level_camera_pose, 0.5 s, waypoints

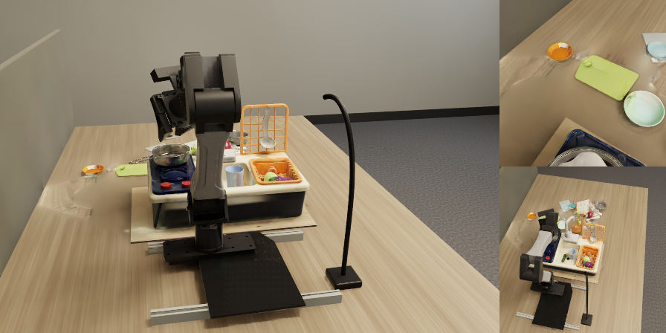R -206 409 1192, -57 59 57, 71 1 70, 48. Camera 597, 0 38 92, 100 -1 0
R448602548443559557571501570048

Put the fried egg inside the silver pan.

R449614548447562557574501567042
